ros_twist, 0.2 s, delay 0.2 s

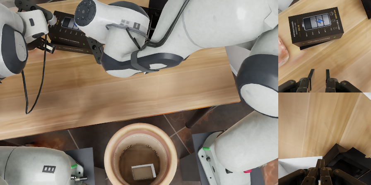R 388 -25 155, 17 -34 -93, 95 29 7, 2. L 403 266 220, 24 -16 -96, -57 -82 0, 26. Camera -59 15 1013, 31 -4 -95, -13 -99 0

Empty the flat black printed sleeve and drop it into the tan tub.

right_twist: {linear: {x: -0.062, y: 0.001, z: 0.012}, angular: {x: 0.04, y: 0.04, z: 1.18}}
right_gripper: {position: 0.000}
left_twist: {linear: {x: 0.000, y: 0.000, z: 0.000}, angular: {x: 0.00, y: 0.00, z: 0.00}}
left_gripper: {position: 0.026}
